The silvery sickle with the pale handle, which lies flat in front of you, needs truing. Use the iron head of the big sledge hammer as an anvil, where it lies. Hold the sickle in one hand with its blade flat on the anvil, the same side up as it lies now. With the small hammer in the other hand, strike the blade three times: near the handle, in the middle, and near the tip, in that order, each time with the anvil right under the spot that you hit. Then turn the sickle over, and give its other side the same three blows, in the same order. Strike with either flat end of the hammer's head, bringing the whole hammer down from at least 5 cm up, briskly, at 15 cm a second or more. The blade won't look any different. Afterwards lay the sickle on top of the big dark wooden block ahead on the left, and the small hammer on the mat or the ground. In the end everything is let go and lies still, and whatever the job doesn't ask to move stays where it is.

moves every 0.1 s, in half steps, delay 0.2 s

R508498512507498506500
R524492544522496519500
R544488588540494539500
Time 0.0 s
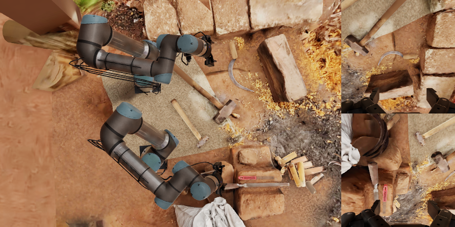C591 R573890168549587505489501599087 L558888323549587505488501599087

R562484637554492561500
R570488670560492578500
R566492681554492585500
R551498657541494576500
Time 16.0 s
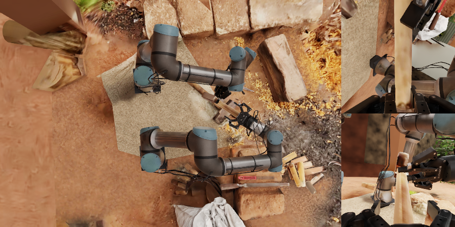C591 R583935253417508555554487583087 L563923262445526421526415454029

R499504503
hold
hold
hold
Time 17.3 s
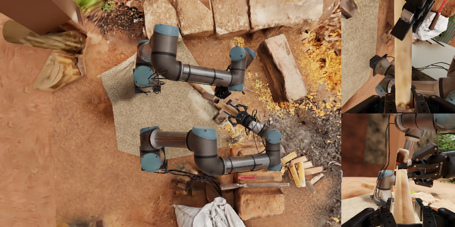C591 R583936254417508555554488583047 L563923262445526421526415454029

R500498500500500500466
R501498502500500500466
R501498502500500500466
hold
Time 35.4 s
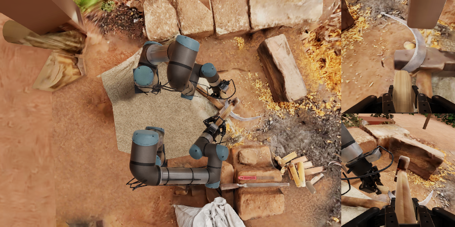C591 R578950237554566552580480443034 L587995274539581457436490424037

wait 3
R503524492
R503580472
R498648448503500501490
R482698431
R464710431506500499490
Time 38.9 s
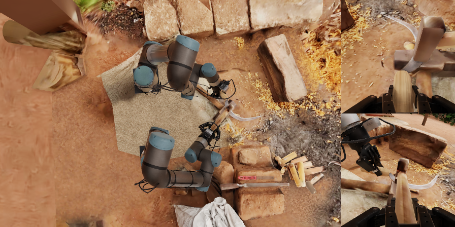C591 R575972229556564553578481441033 L587995274539581457436490424037

R504394542497518499490 L518436579497558497490
R503388545497518499490 L520430588497564497490
R501386546499518498490 L520426592496566495490
R500412535499514498490 L514440570496550495490
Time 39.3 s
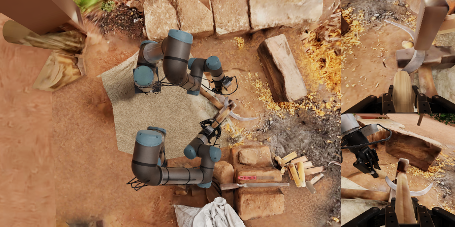C591 R575961234559565548574481436033 L589990282529581450422490439037

R500438524499510498490 L509456549497534497490
R499464513 L505472526497518497490
R501482508 L504484514499508498490
R502490504 L502492505
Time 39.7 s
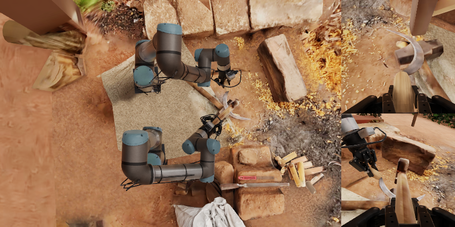C591 R575951238562565545570480432033 L591984290519580444411490456037

R501494502 L501494502
hold
hold
hold
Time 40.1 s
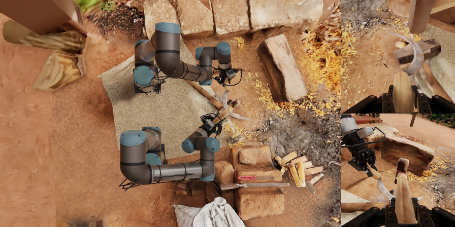C591 R575950238562565544570480431033 L591983291519580443410491457037

hold
hold
hold
hold
hold
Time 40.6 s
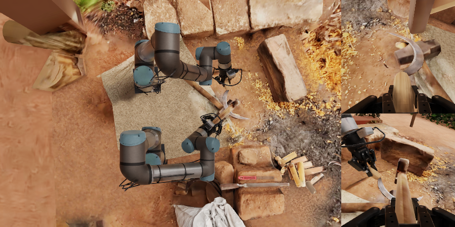C591 R575949238562565544570480431033 L591982291519580443410491457037

hold
hold
L501532508501506502490
L505586522506514504490
L506614528506518504490
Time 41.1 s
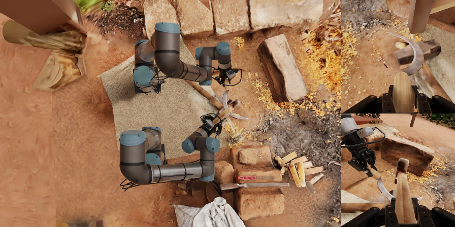C591 R575949238562565544570480431033 L591982291519580443410491457037

L505600526506516504490
L505572520503512503490
L503542512503506501490
L503520507
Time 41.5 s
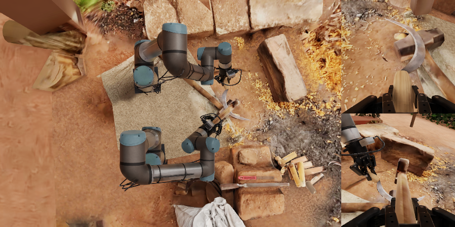C591 R575949238562565544570480431033 L591994293514582444408490463037

L502510504
L503504503
hold
hold
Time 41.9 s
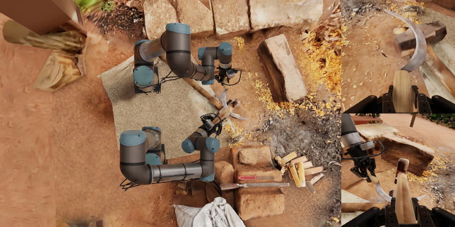C591 R575950238562565544570480431033 L591997294513582445407490464037

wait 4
R503524492
R503578472503500501490
R493644450505500502490
R475694435507500501490
R457704434509500500490
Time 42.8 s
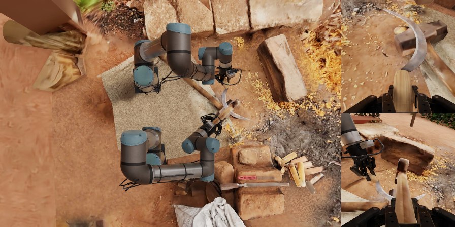C591 R576955236562565544570480431033 L592997294513582445407490464037

R450672448509500500490
R458618466506500499490
R469570481
R479538492
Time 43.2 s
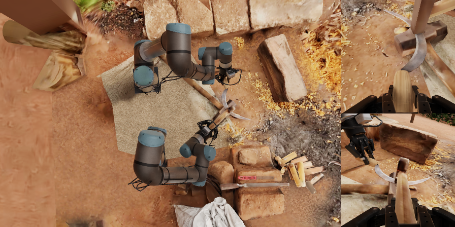C591 R572978228562563546570482431034 L592997294513582445407491464037

R486518498
R491510500
R494506501
R495504502
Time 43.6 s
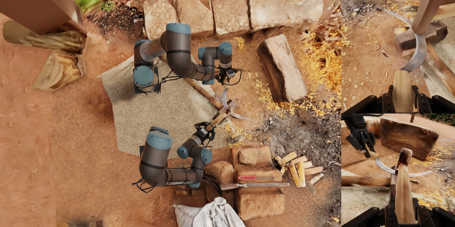C591 R570982227562563547570483430034 L592997294513582445407491464037

R495502502
R496502502
R500492504
R503480507
R505478506
R506468508
R507464510
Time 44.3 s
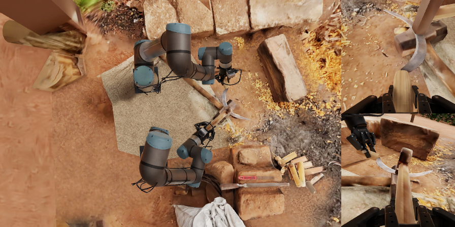C591 R570981228562563547570483430034 L592997294513582445407491464037

R506470508
R506472508
R506472508
R505474506
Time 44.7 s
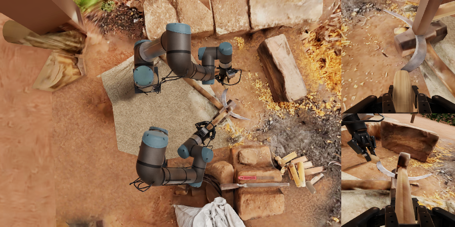C591 R570977229562563547570483430033 L592997294513582445407491464037

R505476506
R505474506499502498490
R505474506
R504468509
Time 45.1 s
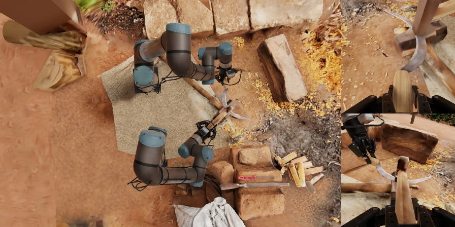C591 R571974230562563547570483430033 L592997294513582445407491464037

R505462511499504498490 L500498500
R506468508
R510434522499508498490 L477474526500508500490
R510402533499514498490 L451448551502516499490
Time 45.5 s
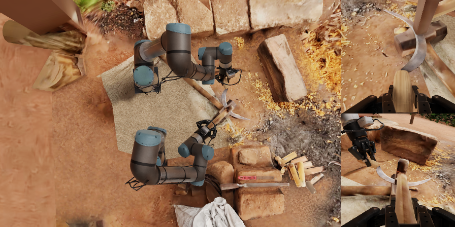C591 R571971231563563546569483430033 L592997294513582445407490464037

R512370545499518498490 L429424576502522499490
R510348555499520498490 L413408590502526499490
R507376545499516498490 L429426572502522499490
R503410531499510498490 L450448549499516498490
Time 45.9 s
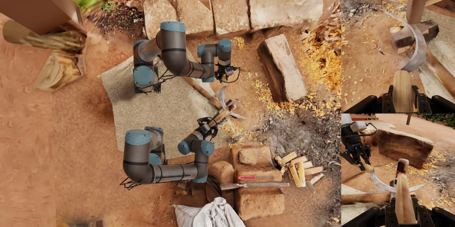C591 R572960235565563542565483426033 L586991301509583445405491470037

R502446519499506498490 L473468528499510498490
R501472508 L487482515
R502484504 L496490506
R503490501 L499494503
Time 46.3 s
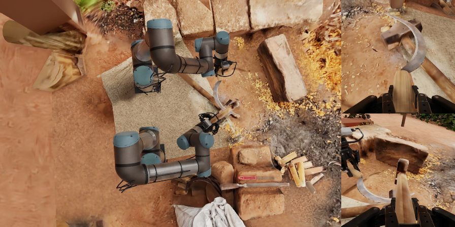C591 R573950239567563539562482423033 L580985306506583444403491476037

R503494501 L501496502
hold
hold
hold
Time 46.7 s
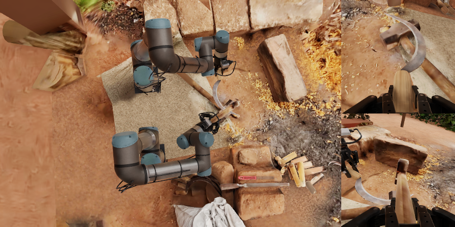C591 R573948239567563539561482423033 L579984307506583444403491477037

hold
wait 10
L498526510497504499490
L494574525491512500490
L492598535488516497490
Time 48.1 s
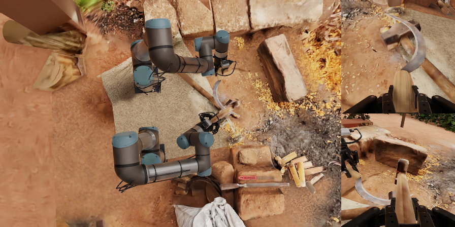C591 R573949239567563539561482423033 L579984307506583444403491477037

L494584529488514497490
L495560522492510497490
L497534512495504498490
L499516507
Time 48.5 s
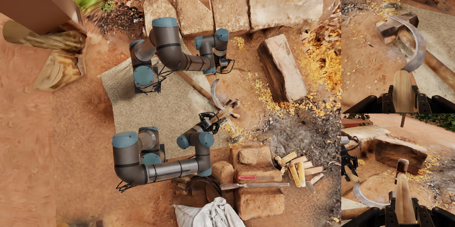C591 R573949239567563539561482423033 L578995310503580440402491483037

L500506504
hold
hold
hold
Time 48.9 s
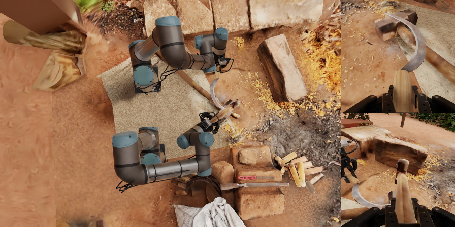C591 R573949239567563539561482423033 L578997311503579439402491484037

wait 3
R500516496
R497558484501502502490
R486614469503504501490
R469664455501506502490
R449690451503508501490
R437686452503508501490
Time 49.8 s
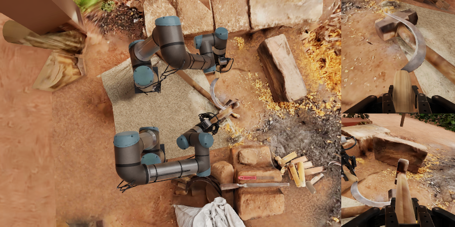C591 R572957237568563539561482422033 L578997311503579439402491483037

R437652463503508501490
R452604476
R465562485
R472546491
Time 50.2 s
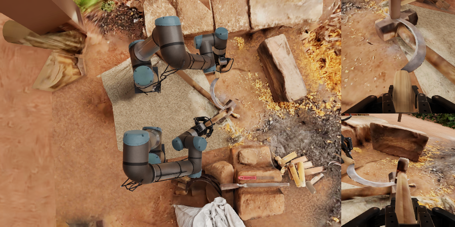C591 R567976232569562537558483420033 L578996311503579439402491483037

R474546490
R478536495
R486522498
R489514500
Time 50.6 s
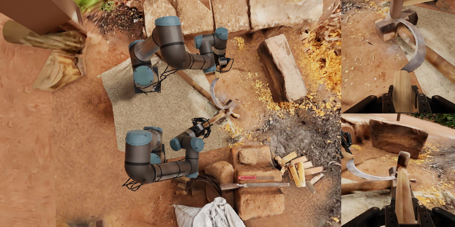C591 R565980231570562536557483420033 L578996311503579439402491483037

R491508500
R492506501
R494506501
R494506501
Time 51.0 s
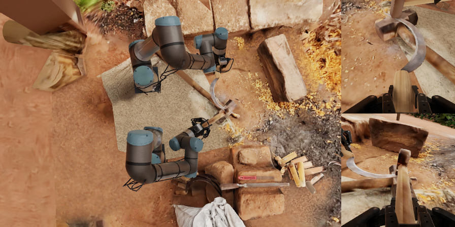C591 R564981231570562536557483420033 L578996311503579439402491484037

R497494503
R502484505
R506478508500500500490
R511466510
R515460513
R513468509
R511470510
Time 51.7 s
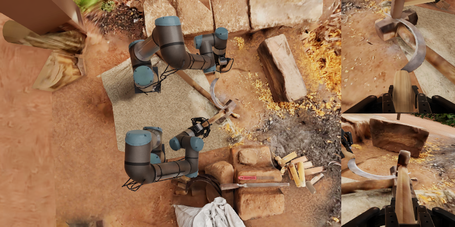C591 R565979232569562536557484420033 L578996311503579439402491484037

R509472511
R509474509
R509476509
R509476511
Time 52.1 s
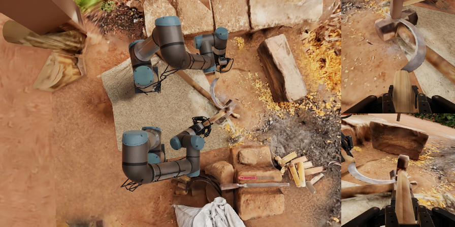C591 R566975233569562536557483420033 L578996311503579439402491484037

R509476511
R511470515
R511466519 L500498500
R509470516
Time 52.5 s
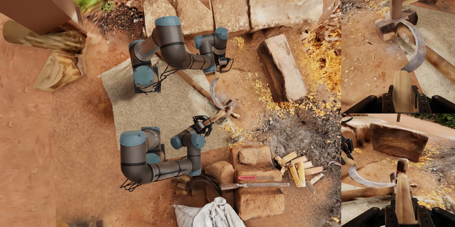C591 R566973235569562536557483420033 L578996311503579439402491484037

R515450533501502497490 L497476537505492502490
R524430548502502495490 L493452571509482505490
R531410569504506489490 L493428606516470506490
R536396585507508486490 L494410628521460508490
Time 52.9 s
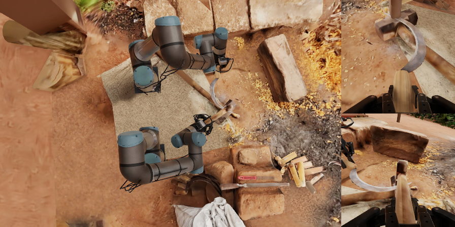C591 R567968238569562536557483420033 L578995313503580440402490482037

R540388598510510482490 L495402639526454508490
R540386607510510482490 L495396645526452508490
R542384617511510482490 L497394648526452508490
R543384623512510483490 L500394649526452508490
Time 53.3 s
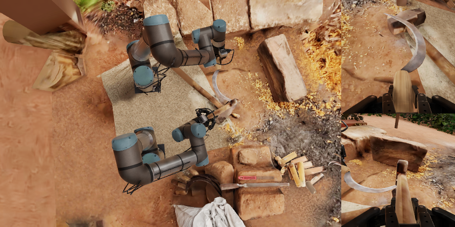C591 R572957248574558535553482417033 L577985328510585448407489465037

R532410595509508487490 L499418615520464506490
R533412602509508487490 L502418616520464506490
R533412606509508487490 L503416617520464506490
R537404620509510485490 L508408628520462506490
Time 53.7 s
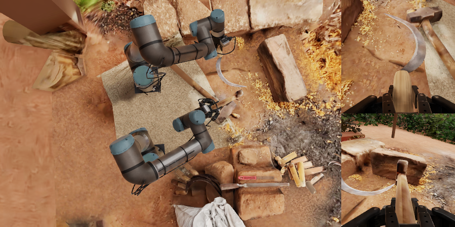C591 R576945261578552535549483415033 L577974344515590459415491448037

R540398631509510485490 L509400636521460508490
R532420604508508488490 L507422607518468505490
R522442573505506491490 L505444574512478503490
R513466543504504494490 L502466543507486501490
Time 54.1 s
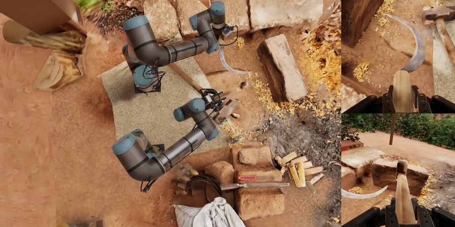C591 R580934275582546533545483412033 L578964359518593469424493435037

R508480523 L502480523504494500490
R505488511 L501488513
R504490505 L501492506
R503492503 L500494504
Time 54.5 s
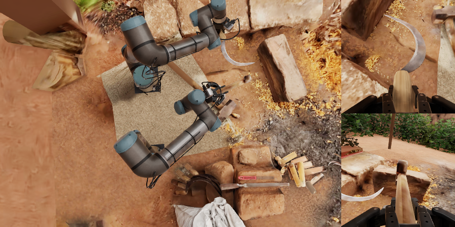C591 R581931280583544533544483412033 L578960364519594473428494431037

R503496501
hold
hold
hold
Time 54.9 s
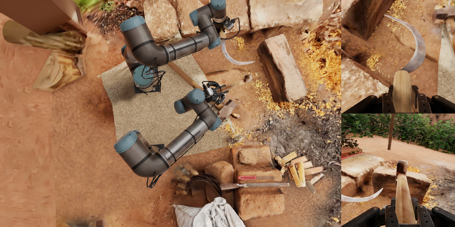C591 R582930280584543533543483411033 L578959365519595473428495431037

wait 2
R506512504
R526538519501500502490
R558578542
R591628564503500503490
R619680584506502504490
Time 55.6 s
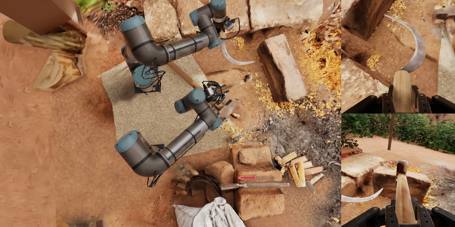C591 R583932281584544533543484411033 L578959365519594473428495431037

R634730593507502506490
R605692573504502505490
R604720569506502504490
R596742562506502504490
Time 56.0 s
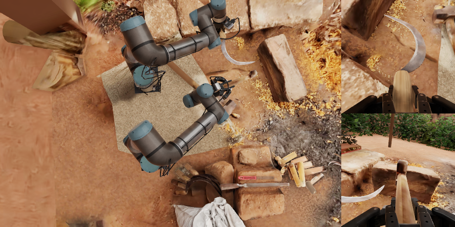C591 R598954291583545533543486411033 L578959365519594473428495431037

R574694548
R569714541
R559714533503502503490
R549708526
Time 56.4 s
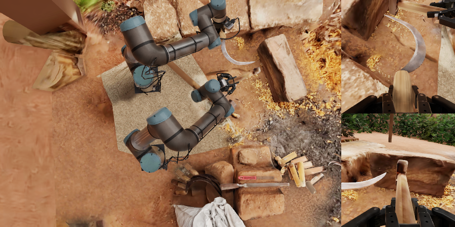C591 R608980298583545534543489410033 L578959365519594473428495431037

R537672518
R523620512
R514572507
R508536503
